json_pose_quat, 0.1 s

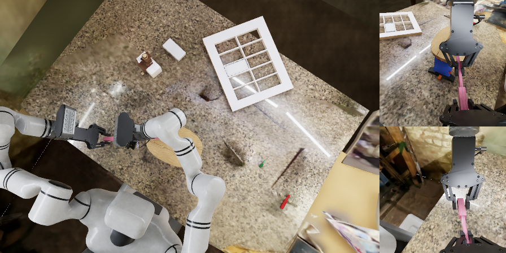R 237 178 201, -35 45 -82, 88 47 -12, 8. L 202 242 190, 22 -61 -76, -88 -47 11, 25. Camera 292 -54 1163, 10 5 -99, 48 -88 1
{"right": {"position": [0.237, 0.178, 0.201], "rotation": [0.279, -0.506, -0.810, -0.103], "gripper": 0.008}, "left": {"position": [0.202, 0.242, 0.190], "rotation": [0.222, 0.814, -0.467, 0.265], "gripper": 0.025}}

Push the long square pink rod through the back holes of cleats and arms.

{"right": {"gripper": 0.000}, "left": {"position": [0.203, 0.241, 0.190], "rotation": [0.222, 0.813, -0.468, 0.266], "gripper": 0.000}}
